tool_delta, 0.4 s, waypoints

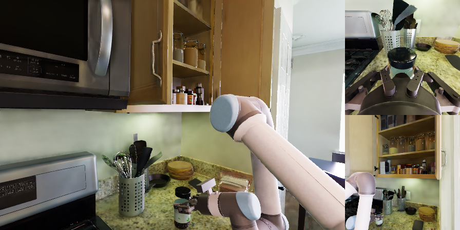R 47 391 691, -69 34 64, 68 1 73, 65. Camera 494, 0 4 100, 100 -2 0

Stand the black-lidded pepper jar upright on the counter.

R495500505500500500460
